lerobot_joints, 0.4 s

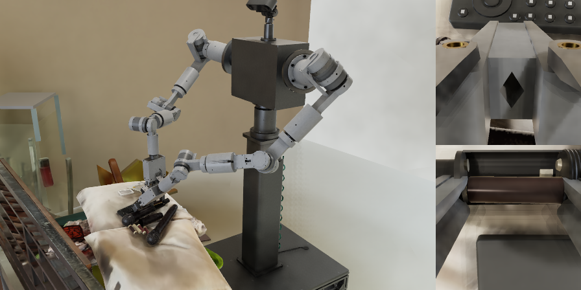R joints 145 -95 -110 -48 21 97 -67, 546 -104 92, 0 0 -100, 97 26 0, 49. L joints 44 100 -50 -42 -54 34 36, 649 -68 105, 25 -71 -66, -94 -33 0, 0. Torso joints 86. Base. Camera 1172 1425 947, -49 -80 -34, -85 52 0
{"right_j1.pos": 145.1, "right_j2.pos": -95.3, "right_j3.pos": -110.4, "right_j4.pos": -48.2, "right_j5.pos": 21.1, "right_j6.pos": 96.7, "right_j7.pos": -66.6, "right_grip.pos": 67, "left_j1.pos": 43.9, "left_j2.pos": 100.1, "left_j3.pos": -49.9, "left_j4.pos": -41.8, "left_j5.pos": -53.7, "left_j6.pos": 34.3, "left_j7.pos": 35.7, "left_grip.pos": 0, "t1.pos": 86.0, "forward.pos": 0.0, "left.pos": 0.0, "turn_left.pos": 0.0}

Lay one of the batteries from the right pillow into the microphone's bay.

{"right_j1.pos": 145.1, "right_j2.pos": -95.3, "right_j3.pos": -110.4, "right_j4.pos": -48.1, "right_j5.pos": 21.1, "right_j6.pos": 96.7, "right_j7.pos": -66.6, "right_grip.pos": 87, "left_j1.pos": 43.9, "left_j2.pos": 100.1, "left_j3.pos": -49.9, "left_j4.pos": -41.8, "left_j5.pos": -53.7, "left_j6.pos": 34.2, "left_j7.pos": 35.7, "left_grip.pos": 0, "t1.pos": 86.0, "forward.pos": 0.0, "left.pos": 0.0, "turn_left.pos": 0.0}
